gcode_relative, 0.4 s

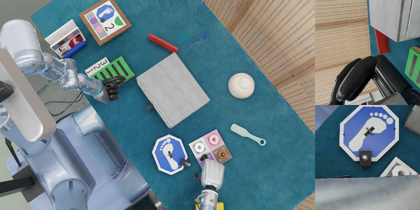R 406 -302 82, -31 47 -83, 83 55 1, 52, tips -25 84 126, -41 125 148, -39 76 93, -50 75 74, -64 75 60. L 356 146 181, 94 14 -30, -31 8 -95, 21, tips 10 96 118, 34 111 147, 30 71 85, 43 79 70, 57 75 56. Camera 304 -154 1217, 10 14 -99, 82 -58 0

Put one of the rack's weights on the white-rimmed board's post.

T1 G91 G1 X39.8 Y-16.9 Z-24.9 A-13.6 B-7.9 C7.1 S57.8
T2 G91 G1 X0.0 Y0.0 Z0.0 A0.0 B0.0 C0.0 S27.9
